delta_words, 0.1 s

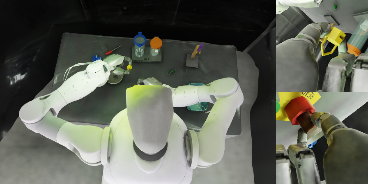R 21 1226 397, -59 81 -1, 3 1 -100, 20, tips -45 -80 197, -44 -108 197, -25 -78 96, -5 -81 91, 14 -87 81. L -34 1078 468, 60 80 -3, 4 1 100, 24, tips -45 79 195, -46 112 196, -26 76 99, -5 79 94, 13 84 83. Camera 1285, 1 96 29, 100 -1 0

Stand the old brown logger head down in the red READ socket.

R left 1 tipaway 0 open 7t499503501i499498501 L right 0 tipaway 0 close 24t500500500
